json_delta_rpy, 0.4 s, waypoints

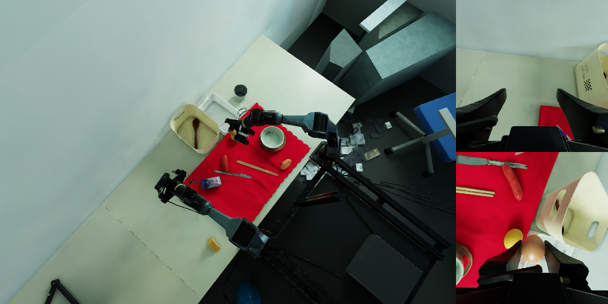R 442 -41 149, 35 26 -90, 84 33 43, 41. L 505 363 202, 66 9 -75, 13 -99 0, 99. Camera 195 311 1376, 16 -20 -97, -77 -64 1

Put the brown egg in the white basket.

{"right": {"position": {"x": 119.1, "y": -54.7, "z": 13.7}, "rotation": {"roll": 14.4, "pitch": -4.2, "yaw": -26.4}, "grip": 0.00}, "left": {"position": {"x": 0.0, "y": 0.0, "z": 0.1}}}
